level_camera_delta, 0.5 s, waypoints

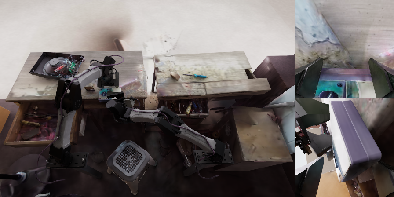R -228 883 563, -25 31 92, 12 95 -28, 86. L -252 888 655, -4 93 38, 100 3 5, 86. Camera 908, 1 85 53, 100 -1 0

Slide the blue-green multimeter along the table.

R500498500500500500501 L503489495499502498501
